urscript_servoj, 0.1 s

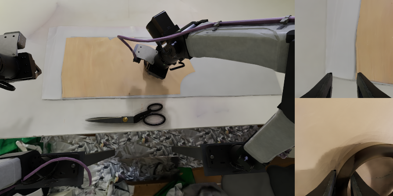R joints 35 113 70 -29 -11 -31, 324 -44 36, 14 33 -93, 92 -38 0, 16. L joints 4 76 52 -46 -1 -2, 288 336 127, 34 5 -94, 12 -99 -1, 27. Camera 54 -1 555, 29 -4 -96, -6 -100 2
servoj([0.6104, 1.9722, 1.2269, -0.5101, -0.1890, -0.5398]) # right
rq_move(208) # right
servoj([0.0752, 1.3334, 0.9120, -0.7990, -0.0259, -0.0435]) # left
rq_move(177) # left

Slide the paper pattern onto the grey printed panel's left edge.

servoj([0.6104, 1.9796, 1.2080, -0.5091, -0.1913, -0.5390]) # right
rq_move(255) # right
servoj([0.1147, 1.3090, 0.9833, -0.8927, -0.0026, -0.0009]) # left
rq_move(175) # left
